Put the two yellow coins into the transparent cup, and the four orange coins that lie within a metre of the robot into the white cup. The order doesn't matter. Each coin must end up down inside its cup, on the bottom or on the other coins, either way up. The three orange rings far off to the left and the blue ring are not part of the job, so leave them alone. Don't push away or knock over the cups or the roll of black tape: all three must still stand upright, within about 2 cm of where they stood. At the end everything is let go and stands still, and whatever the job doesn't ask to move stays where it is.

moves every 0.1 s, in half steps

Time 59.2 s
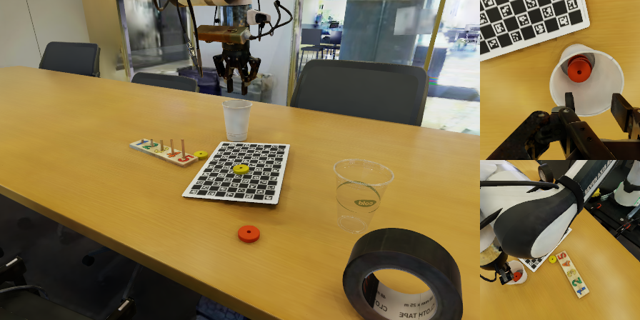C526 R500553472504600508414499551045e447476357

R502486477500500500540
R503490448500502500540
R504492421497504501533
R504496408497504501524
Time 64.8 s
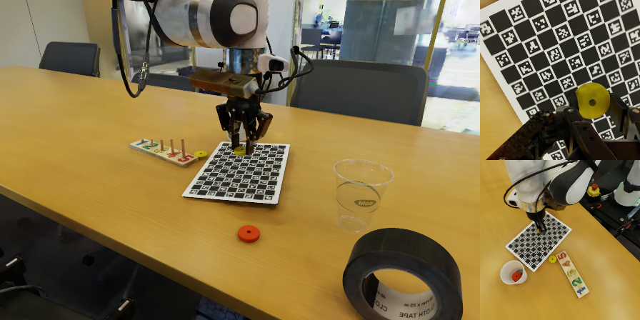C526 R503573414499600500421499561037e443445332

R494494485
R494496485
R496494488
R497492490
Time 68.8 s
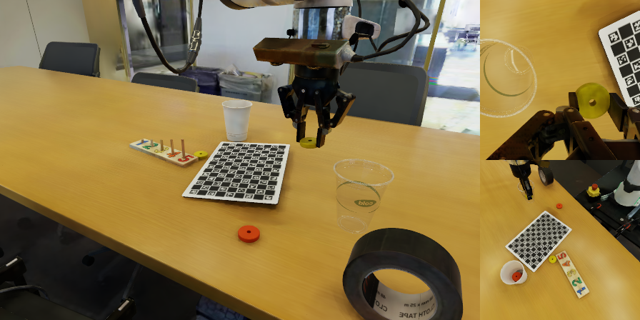C526 R535555384503600499423502564037e447439319

R551456433500494506490
R553458434502494507490
R546464440502494507490
R542474445502494507490
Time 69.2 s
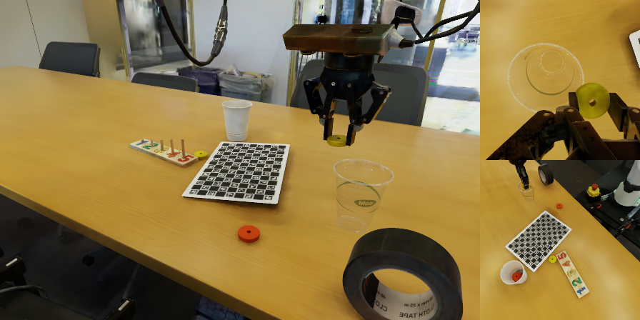C526 R544551375503600498423503563037e448439316

R535484453504494508490
R527492465504494508490
R522504474504494506490
R519510483504496506490
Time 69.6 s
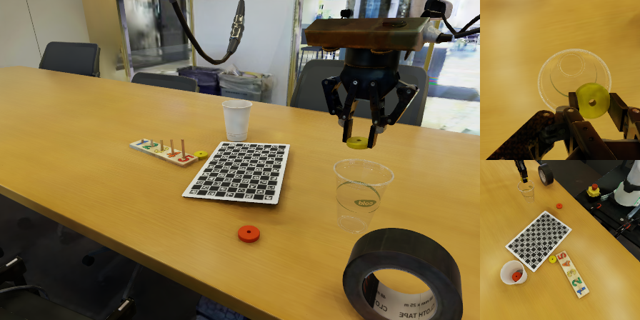C526 R550549368503600498422503563037e450439315

R515514488504496506490
R510512495504496506490
R507512498504496506490
R504514499504496506490
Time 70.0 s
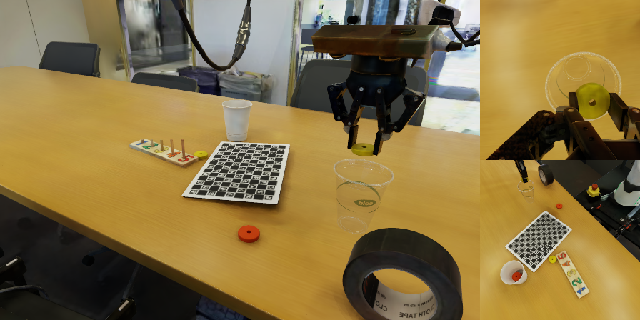C526 R552551366502600497423503563037e452440315

R504516499505494504490
R504518499505494504490
R506518500507496505490
R506514502507496505490
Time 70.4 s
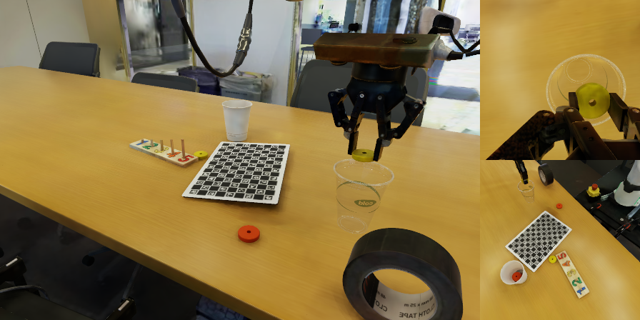C526 R552553366501600497422503563037e453441316

R506508502508496503490
R503504503506496502490
R502500505506496502490
R501500504506496502490
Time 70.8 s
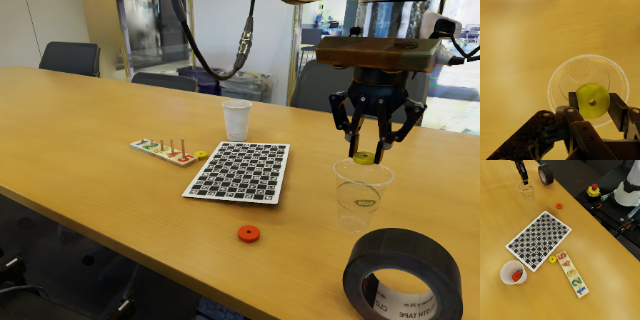C526 R552554365501600497422502563037e453441316

R501500504506496502490
R501500503506496502490
hold
hold
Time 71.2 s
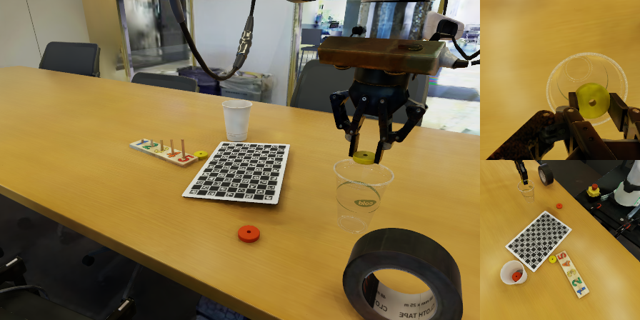C526 R552554366500600500421500561037e453441316

hold
hold
hold
hold
R499524502
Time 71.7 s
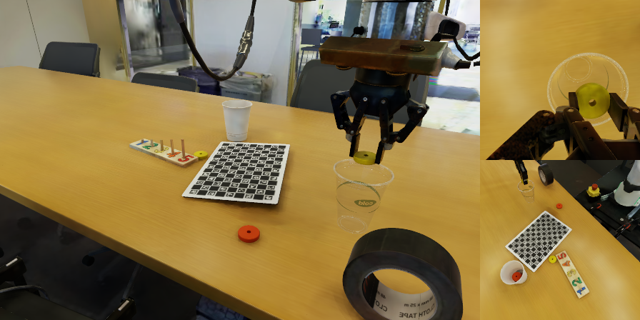C526 R553554366500600500421500561037e454442316

R500542500
R500550500
R499554497
R497546497
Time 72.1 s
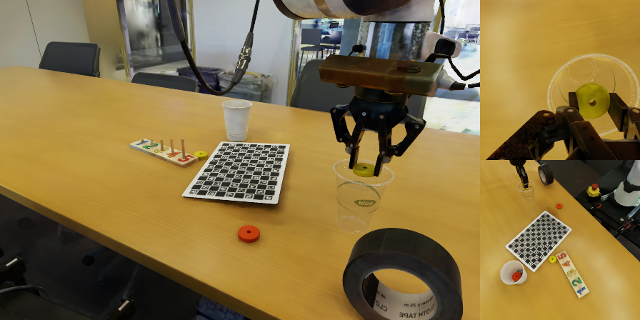C526 R553561366500600500421500561037e456444318

R494538498
R492528497
R492522497
R492518497
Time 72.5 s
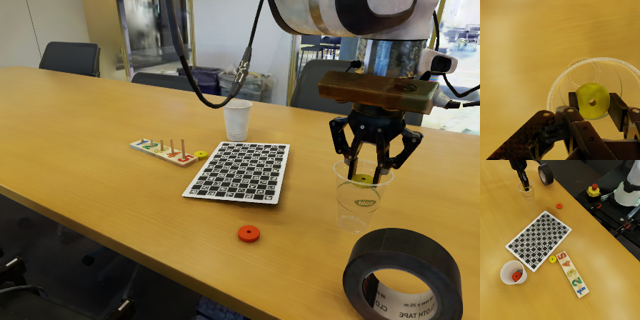C526 R554565366500600500421501561037e457445319

R492518499
R492520499
R492518499
R492514497
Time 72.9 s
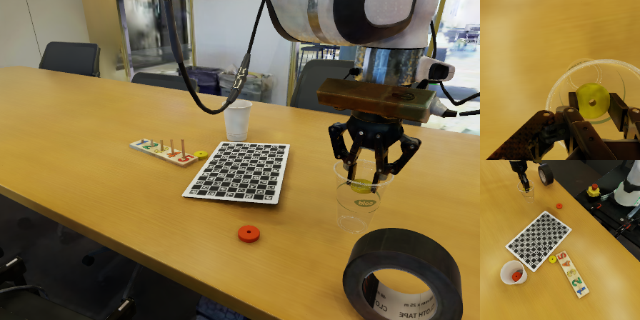C526 R554568366501600500421501561037e458446320

R492508497
R492502497
R492500499
R492500499
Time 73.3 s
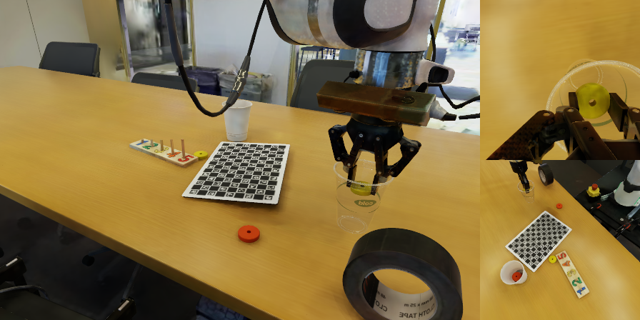C526 R554569366500600500421501561037e458446320

R492500499
R492498497
R494496498
R494494498
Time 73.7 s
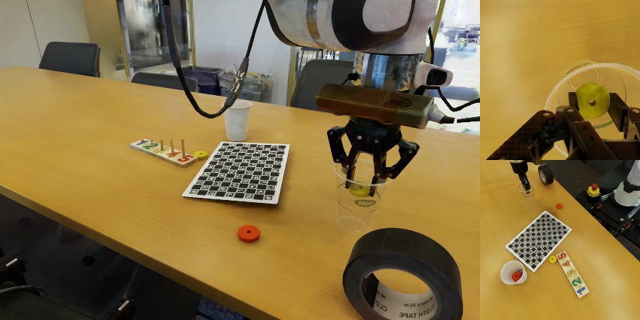C526 R553569366500600500421500561037e459446320

R496494499
R496494499
R496496499
hold
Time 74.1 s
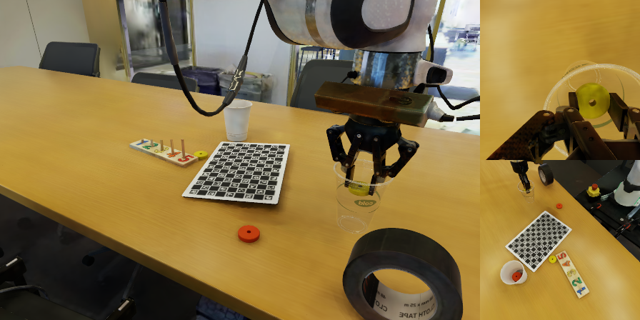C526 R553569366500600500421500561037e458446320

hold
hold
hold
hold
R502498501500500500514
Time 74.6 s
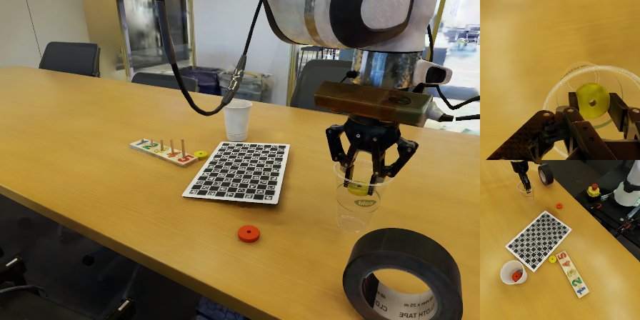C526 R552569365500600500421500561037e458446319

R502494501500500500507
R502470501500500500507
R502444501
R501412498
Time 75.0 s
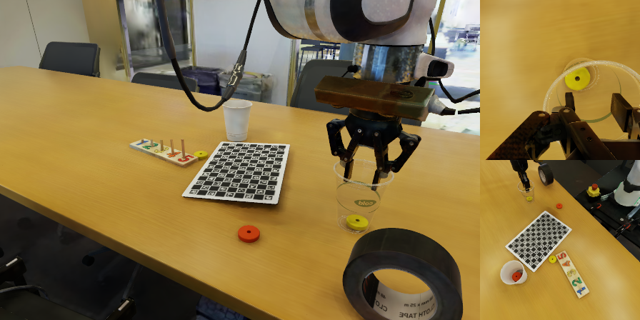C526 R553567366501600501421500561043e457445319

R499386497
R498408493
R501442490493500502500
R503478486493502502500
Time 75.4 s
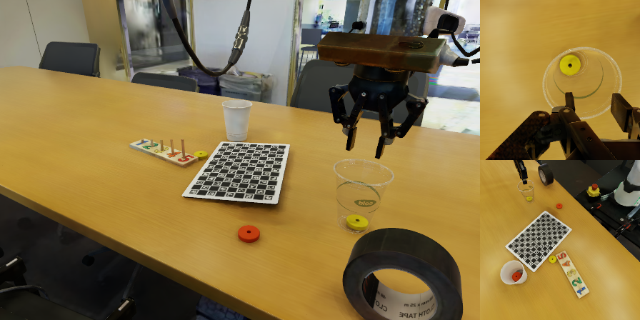C526 R552552367501600504421498561043e453440315

R505500487490502503500
R505506487490502503500
R506506487491502501500
R509504493494502500500
